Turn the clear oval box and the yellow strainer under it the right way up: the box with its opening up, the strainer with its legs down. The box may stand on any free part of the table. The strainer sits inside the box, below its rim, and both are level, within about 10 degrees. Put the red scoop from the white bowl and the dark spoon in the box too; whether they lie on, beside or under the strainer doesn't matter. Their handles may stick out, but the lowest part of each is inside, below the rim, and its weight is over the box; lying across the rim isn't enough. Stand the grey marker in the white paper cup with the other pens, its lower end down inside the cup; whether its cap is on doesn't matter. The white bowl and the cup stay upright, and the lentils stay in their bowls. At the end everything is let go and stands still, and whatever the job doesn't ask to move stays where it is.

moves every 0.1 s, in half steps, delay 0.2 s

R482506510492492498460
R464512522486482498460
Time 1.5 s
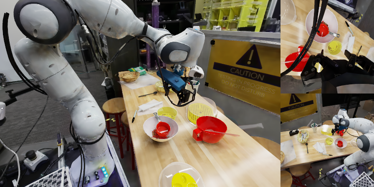C528 R539593410483597518445475580087e442493360

R428524544470466496460
R396532560458452496460
R372536572448444498460
R362538575444438498469
R364538573442438502478
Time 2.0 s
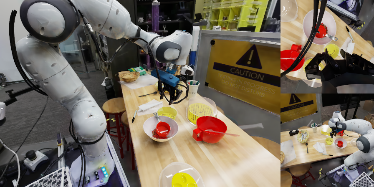C528 R526598419481598498428488568048e442493362

R370540570440438506486
R376540572440440512500
R384540578438442516500
R404548574444450516500
R422558570450458516500
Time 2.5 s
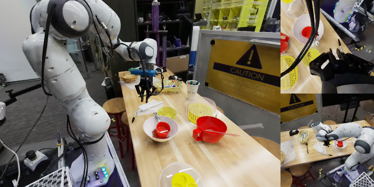C528 R498606432487590458406502534025e446493373

R456566550464474512500
R484566532476486508500
R504550516486496504500
R512530508492500500500
R512512508
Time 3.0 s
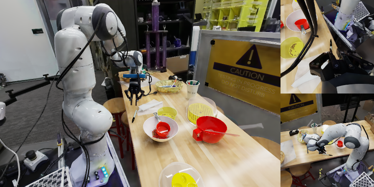C528 R485618441490577437401499514025e457497390

R514500508
R514494508
R512494506
R512494504
R512496502
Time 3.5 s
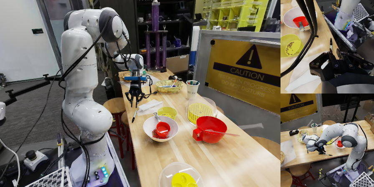C528 R486620441489576436401498514025e460499393

R510496502
R506498502
hold
hold
hold
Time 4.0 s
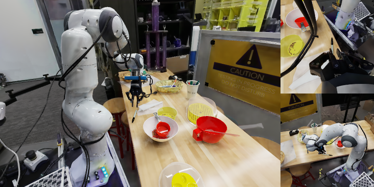C528 R487620442491577437401500515025e460499393

hold
R494512474
R490522450496500502500
R484540430
R482552418
R488550440
R494542460504496498500
R498524482506496496500
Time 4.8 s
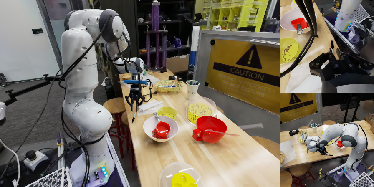C528 R485626433489574433401499516025e460499393

R502512494508498496500
R502506500508498496500
R502504500508500498500
R500508498506500498500
R500512496506500498500
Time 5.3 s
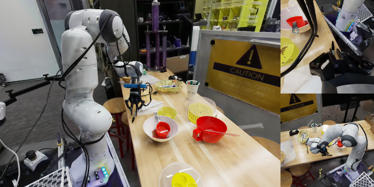C528 R485629432490574434401499515025e461499393

R500518496506500498500
R500522496506500498500
R500526494
R500526494
R500522496
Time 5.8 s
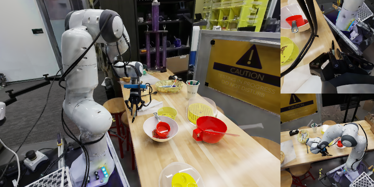C528 R485630432490575434401499514025e461499393

R502516496
R502512496
R502510498
R502510498506500498474
R502508496504500498474
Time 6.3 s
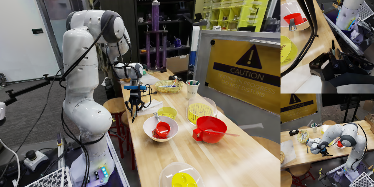C528 R485632432490575435401499515025e461499394

R500504494502498498477
R500504494502498498486
R500504494502498498489
R500504494502498500489
R500504494500500500489
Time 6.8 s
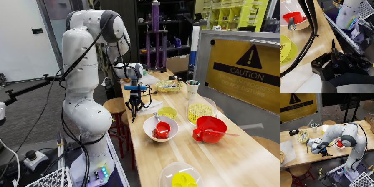C528 R485632432490576436401500515011e461499393

R500504494
R500504494
R500504494
R500504494
R500504494
R498504496
R498504496
R498504496
R498504496
R498504496
R498504496
R498504496
R500498486500494500490
R502492476500490500490
R506492450498482500490
R508492428498472502490
R510492416500466502490
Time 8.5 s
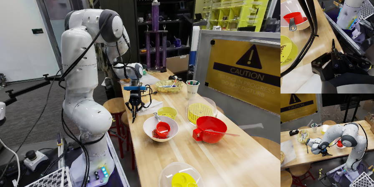C528 R486632430493576435401501512010e460498392

R512492410500464502490
R510498426502468504490
R500500500500500500490
R500500500500500500490
R498498512
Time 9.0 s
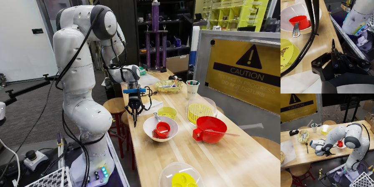C528 R488632420502575434400502499010e456496387

R498498512
R498498512
R498498512500504502515
R498498512500504502515
R498498512500502502515
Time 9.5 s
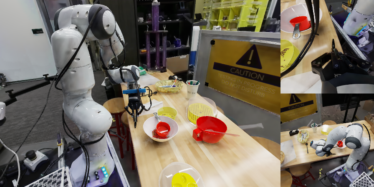C528 R488632420502575434400503500010e455496387

R496498510498502502508
R496498506
R494498502
R494498498
R494498498
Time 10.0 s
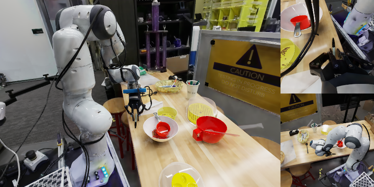C528 R488632422502576435400503501026e456496387

R494498498
R496498496
R496498496
R498486502502500502500
R500474510504498504500
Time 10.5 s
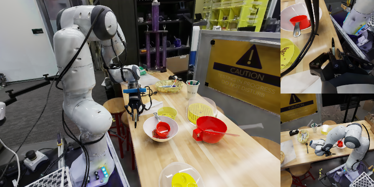C528 R488632422500575434400502502026e456496388

R504474528504498504500
R506476544504496504500
R506482552504494504500
R504490556502494506500
R502496546500494506500
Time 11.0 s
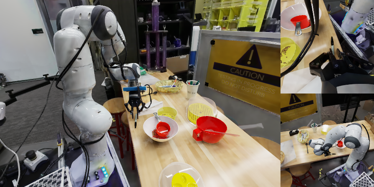C528 R488630427499577436400502503026e457497389

R500500534498496506500
R500500520498496504500
R500498510
R500500504
R500502500
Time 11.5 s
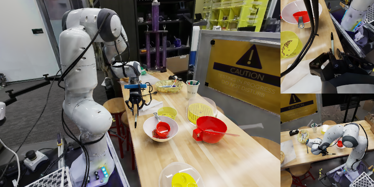C528 R488630433498577436400500503026e459498392

R500506500
R500510500
R500512500
R502514502
R504512504
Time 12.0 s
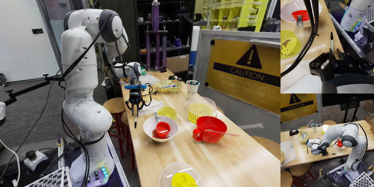C528 R487631432497576435400499503026e460499393

R506508506
R506504508
R508504508504496496500
R508502508504496496474
R508502508504496496474
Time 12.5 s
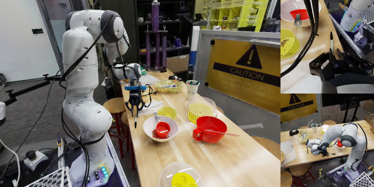C528 R487632432497575434400498503026e461499394

R508502508504496498477
R508502504502496498486
R508502500502496498491
R508502500502498498491
R508502500502498498491
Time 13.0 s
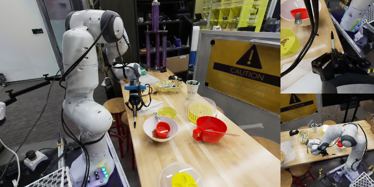C528 R487632433497576435400498502009e461499394

R508502500
R508502500
R508502500
R506502500
R504502498
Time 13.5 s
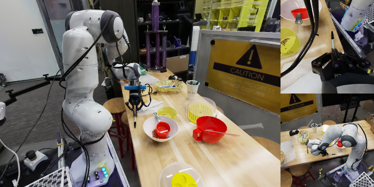C528 R487632433498576435400499501009e461499394

R504502498
R502502498
R502502498
R502502498
R500502498
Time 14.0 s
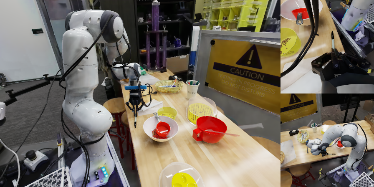C528 R488632433498576435400499501009e460499394

R500502498
R500502498
R500502496
R500476496
R500450496
R498406496
R496366494
R508340500504500500491
R518332508510502500491
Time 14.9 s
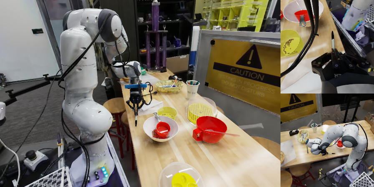C528 R490626434501577436400502501009e457497390

R556352524528506494491
R590374538542508490491
R620394546552512488491
R638408553558512486491
R644416557562512486491
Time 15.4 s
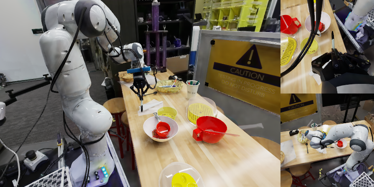C528 R504602441508588453401511505009e449493377

R644420561562512486491
R640422563562512488491
R638422565562510490491
R638424567562510490491
R638426567564510492491
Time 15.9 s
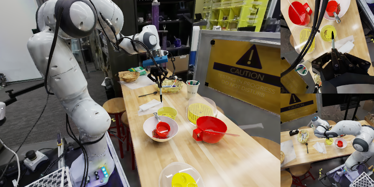C528 R535588453519598491404520521009e447493371

R640428567562510492491
R644432571562508494491
R648436573562508494491
R652440577562506494491
R652442579560506496491
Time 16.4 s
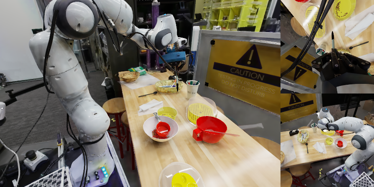C528 R562573464529591531409516537009e452493371

R652444581560504496491
R636452579554502496491
R624458578548500496491
R590488568534498496491
R566512558524496498491
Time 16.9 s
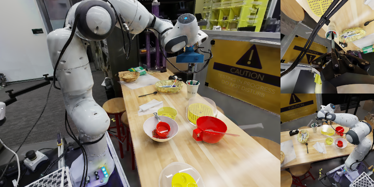C528 R588562473536572560412504548009e463496378

R536522546514494498491
R518524538510492500491
R506510532506492500491
R500500530506492500491
R498494528506492500491
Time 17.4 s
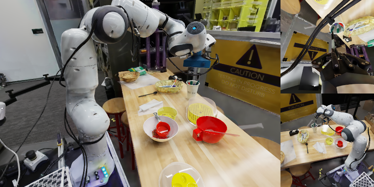C528 R596566477538566565413501549009e470499384

R498492528506492500491
R496494526506492500491
R496496526504492500491
R496498522504492500491
R498500516502494502491
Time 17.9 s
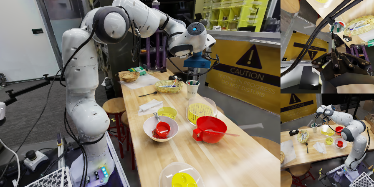C528 R596565478538565566413501549009e471499385

R498502510
R498500504
hold
hold
hold
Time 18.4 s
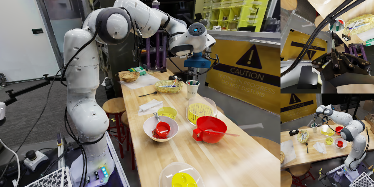C528 R596565480536564568411500546009e472500385

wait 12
R496518498
R496536496
R496558496
R500572498
R506582500
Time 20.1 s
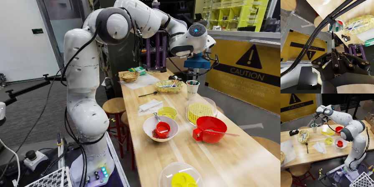C528 R595568480534565568411499546009e473500386

R510586500
R514592500498504494491
R514598500498504494491
R516594498498504494491
R516588498498504496491
